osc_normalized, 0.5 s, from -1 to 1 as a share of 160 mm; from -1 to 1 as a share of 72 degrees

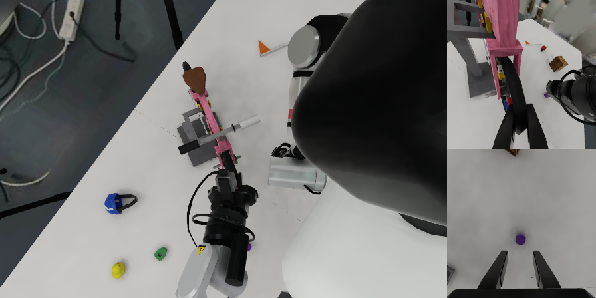R 77 -89 69, -1 -26 -97, -100 4 0, 39. L 185 55 170, 35 -80 -48, -77 -54 34, 16. Camera 187 109 928, 9 -13 -99, -82 -57 0

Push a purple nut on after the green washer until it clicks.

[0.000, -0.060, -0.198, 0.000, -0.001, -0.092, 0.10, 0.000, 0.000, 0.000, 0.000, 0.000, 0.000, 1.00]
